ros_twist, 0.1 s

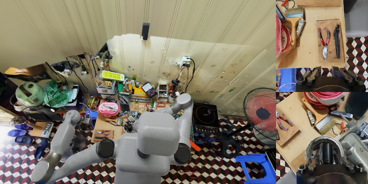R 230 120 132, 17 30 -94, 77 -63 -6, 34. L 187 448 153, -1 -17 -99, -100 3 0, 26. Camera -97 41 1416, 47 2 -88, 9 -100 2

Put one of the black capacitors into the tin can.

right_twist: {linear: {x: 0.006, y: -0.007, z: 0.046}, angular: {x: 0.00, y: -0.03, z: 0.01}}
right_gripper: {position: 0.043}
left_twist: {linear: {x: 0.000, y: 0.000, z: 0.000}, angular: {x: 0.00, y: 0.00, z: 0.00}}
left_gripper: {position: 0.027}
